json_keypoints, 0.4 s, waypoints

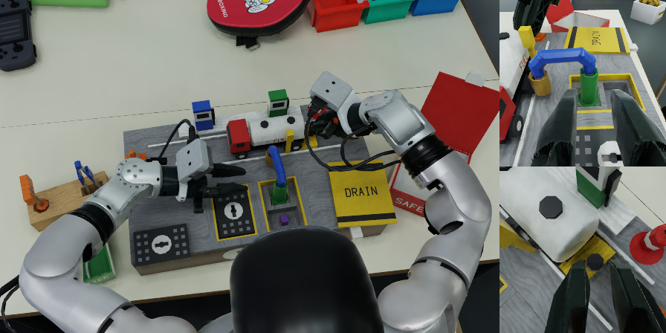R 392 -132 125, 43 48 -76, 74 -67 0, 17. L 289 22 152, 1 -96 -28, -100 -1 0, 24. Camera -55 55 849, 46 -7 -88, -14 -99 0
{"right": {"points": [340.6, -189.6, 216.4, 378.5, -119.7, 124.7, 405.9, -144.3, 124.6]}, "left": {"points": [287.4, 137.3, 185.5, 267.2, 21.7, 152.3, 310.7, 22.3, 152.3]}}

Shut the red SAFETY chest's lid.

{"right": {"points": [296.6, -252.8, 269.1, 352.0, -190.5, 180.8, 374.5, -219.7, 182.0]}, "left": {"points": [287.6, 137.4, 185.3, 267.1, 21.8, 152.1, 311.2, 22.4, 152.1]}}
